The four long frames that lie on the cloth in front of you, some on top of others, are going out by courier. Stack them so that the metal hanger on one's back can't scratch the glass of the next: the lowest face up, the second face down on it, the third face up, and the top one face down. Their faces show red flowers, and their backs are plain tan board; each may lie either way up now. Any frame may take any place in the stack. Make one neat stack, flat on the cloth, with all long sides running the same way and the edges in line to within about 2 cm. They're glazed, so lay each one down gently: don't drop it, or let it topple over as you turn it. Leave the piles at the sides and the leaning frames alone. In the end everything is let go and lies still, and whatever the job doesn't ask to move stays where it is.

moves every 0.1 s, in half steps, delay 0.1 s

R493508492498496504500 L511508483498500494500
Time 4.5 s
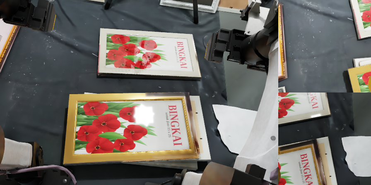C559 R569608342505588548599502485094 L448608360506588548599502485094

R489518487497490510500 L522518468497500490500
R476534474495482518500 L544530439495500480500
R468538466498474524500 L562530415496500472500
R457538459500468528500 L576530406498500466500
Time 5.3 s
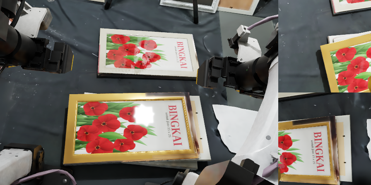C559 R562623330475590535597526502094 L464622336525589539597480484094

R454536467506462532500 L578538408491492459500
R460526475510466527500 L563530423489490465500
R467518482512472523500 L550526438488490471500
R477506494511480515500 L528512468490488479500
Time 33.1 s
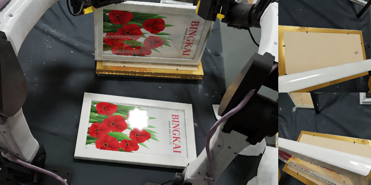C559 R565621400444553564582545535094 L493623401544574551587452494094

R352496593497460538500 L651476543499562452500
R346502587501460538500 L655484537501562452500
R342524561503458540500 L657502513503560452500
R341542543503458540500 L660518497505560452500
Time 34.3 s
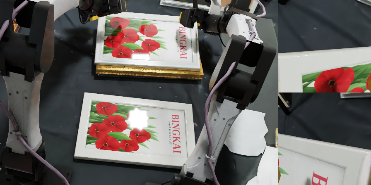C559 R565655422446555564583545532094 L493655423546572551587451491094

R342468473499454540500 L657450429497558456500
R342468473499454540500 L657448429497558456500
R340468473499454540500 L657448429497558456500
R342468473499454540500 L657448429497558456500
R347488467499454540500 L661466418497556456500
R355508460499452540500 L664484408497556456500
R359518456499452542500 L667494402495554456500
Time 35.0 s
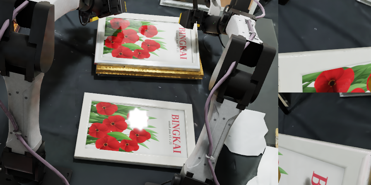C559 R565659421446556563583546530094 L493659423547571552586451491094

R363512460503452542500 L669488398493554458500
R361502466505452542500 L668478406493552458500
R358494472505454542500 L664470412493552458500
R358494472503456542500 L664472412489554459500
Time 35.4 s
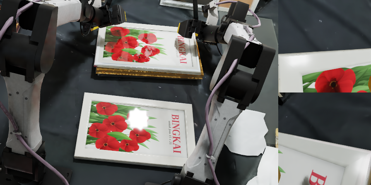C559 R565665419445556562583547531094 L494664421546571554587451490094

R358494472499456540500 L664474410487554459500
R398500481498470528500 L627484429488542469500
R441506490497482516500 L591494447490528479500
R460508495497488512500 L569500459491522483500
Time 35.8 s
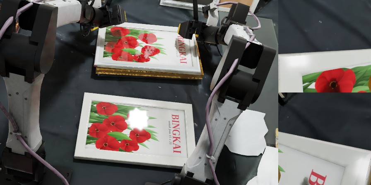C559 R565665419444554562582547533094 L494664421546570554587451490094

R480510499496494506500 L548504467489516487500
R500512502496502502500 L525506478491510491500
R521514507496508496500 L503508488492504497500
R538498499494512496500 L483488491492500495500
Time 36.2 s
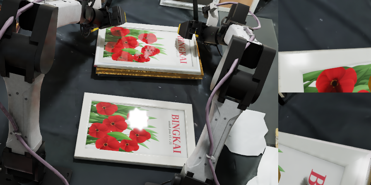C559 R565665419444555562582547532094 L494665420546572553587451491094

R554478494494514494500 L466468496491496493500
R545442479488512497500 L467432486487496491500
R536408467486510495500 L480392475487498489500
R522376464491506491500 L502354470495502484500
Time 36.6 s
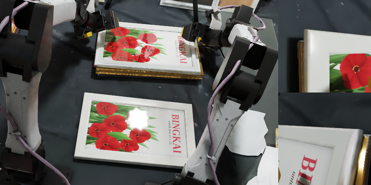C559 R570668412446564555582553519094 L486669414540582541589454505094

R514348465499502488500 L514330469501504482500
R510356445507502485500 L512354447507508483500
R507382423511502483500 L511388425511510487500
R501418396505502486500 L509424397509514491500
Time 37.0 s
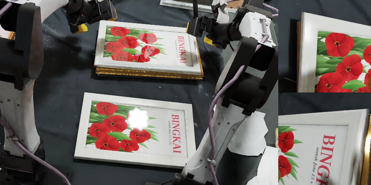C559 R569652402449569551584551516094 L485651405542582539587452506094

R496446384499500488500 L510448381506516494500
R491460378497500490500 L511458379506518496500
R491462378497500490500 L511458379506520498500
R491458378499498490500 L515458377508522497500
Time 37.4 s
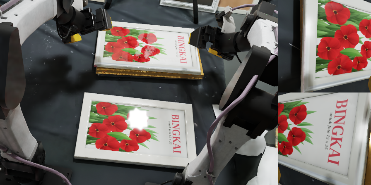C559 R567648382451573547586550513094 L482647386542583537588453505094

R492458380499498488500 L517460376508522499500
R490462380499498488500 L515462377508522499500
R490464380499498488500 L511466377508522499500
R490466380499496490500 L507470379508522501500
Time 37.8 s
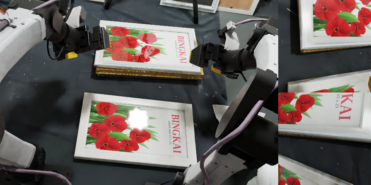C559 R564644360452577543587548511094 L482643365544583535589454498094

R490470380499496490500 L507472379508522501500
R490472380499494488500 L507472379508522501500
R490474380499494488500 L505474379508522501500
R490474384499492488500 L504476381508522501500
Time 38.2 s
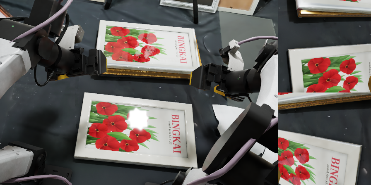C559 R562641339453580538588547508094 L481640344544584532589456490094

R490478384499492488500 L504478383506522502500
R491484406501492488500 L503482406506518502500
R495486426503490488500 L503486426504514500500
R497492460503492492500 L503492458502508498500
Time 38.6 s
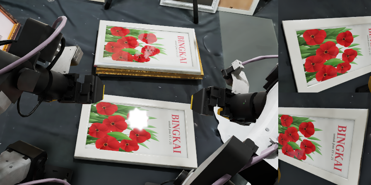C559 R560638322455582535589545508094 L481637327545584531589459480094

R501496480504494494500 L504496478
R499496492504496496500 L507496489
R500496494 L507498489
R498494494 L509498489498504496500
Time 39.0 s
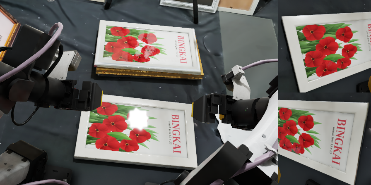C559 R560638320456583535589543511094 L481637326545583532589460479094

R498494494 L507498489
R498496496 L506498494
R498498498 L504498496
L504498498
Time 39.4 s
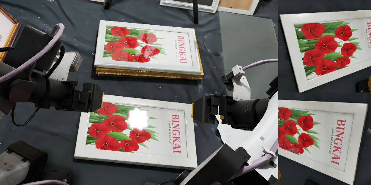C559 R560637320457583536590542512094 L481637325546584531589459479094

L504498498
hold
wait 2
R498516494496504502500 L502516496496496496500
R495532488492508505500 L499534492492492495500
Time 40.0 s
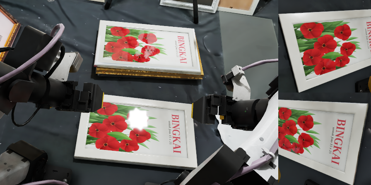C559 R559638319456583535590543512094 L481637325546584530589459479094

R492556478487516509500 L499560490485484491500
R496570476485520509500 L497574490483478489500
R494582472481526511500 L495586490479472487500
R494584472481528511500 L493590490475470486500
